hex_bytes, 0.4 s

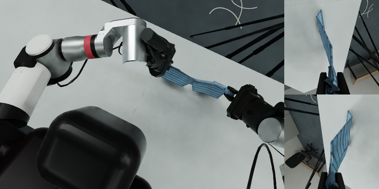R 308 823 187, -8 83 56, -39 49 -78, 12. L 93 825 293, 31 93 21, 42 -33 84, 12. Camera 1131, 0 98 21, 100 0 0

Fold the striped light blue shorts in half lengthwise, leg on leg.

82ECA389A709815858FFF84C37C9659178087CFFFF
